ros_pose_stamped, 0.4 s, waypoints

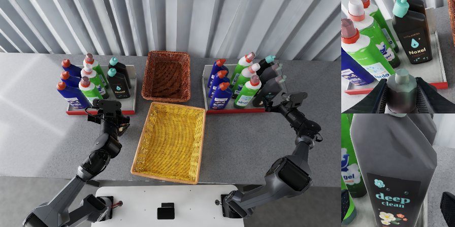R 449 -507 151, 90 19 -39, 19 -98 -2, 97. L 349 222 251, 83 25 -49, 7 -93 -35, 30. Camera -4 -8 926, 44 -1 -90, -2 -100 1
right_pose: {position: {x: 0.4485, y: -0.5070, z: 0.1508}, orientation: {x: -0.830, y: -0.074, z: -0.550, w: 0.063}}
right_gripper: {position: 0.0972}
left_pose: {position: {x: 0.3490, y: 0.2219, z: 0.2514}, orientation: {x: -0.862, y: 0.055, z: -0.473, w: 0.173}}
left_gripper: {position: 0.0301}

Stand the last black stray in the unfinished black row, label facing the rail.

right_pose: {position: {x: 0.4486, y: -0.5069, z: 0.1508}, orientation: {x: -0.830, y: -0.074, z: -0.550, w: 0.063}}
right_gripper: {position: 0.0978}
left_pose: {position: {x: 0.3488, y: 0.2228, z: 0.2613}, orientation: {x: -0.855, y: 0.056, z: -0.486, w: 0.171}}
left_gripper: {position: 0.0000}
